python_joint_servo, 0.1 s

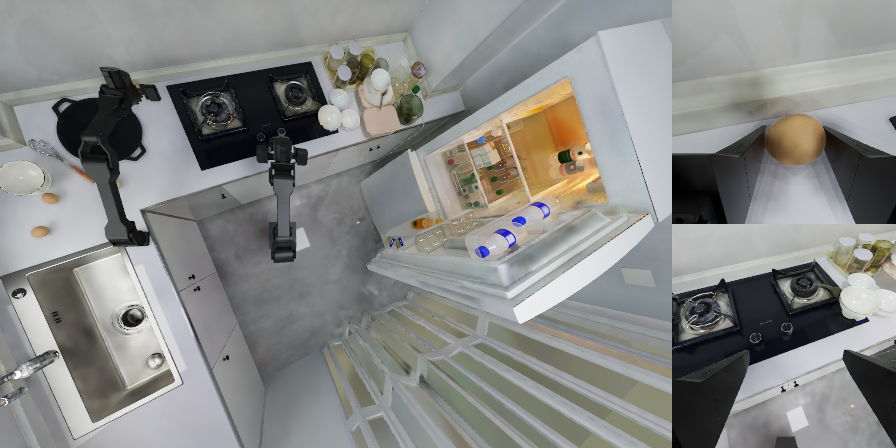R joints 0 70 73 -45 0 0, 350 -306 280, 75 -1 -66, 0 -100 1, 86. L joints 0 156 130 -18 -8 -6, 682 324 19, 73 13 -67, 16 -99 -1, 47. Camera -12 -295 1115, 6 -26 -96, -3 -97 26
right.servo_j([-0.005, 1.217, 1.275, -0.780, 0.004, -0.003])
right.gripper.move(0.086)
left.servo_j([-0.006, 2.716, 2.275, -0.306, -0.132, -0.103])
left.gripper.move(0.047)

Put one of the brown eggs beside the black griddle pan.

left.servo_j([-0.006, 2.724, 2.277, -0.292, -0.129, -0.105])
left.gripper.move(0.043)
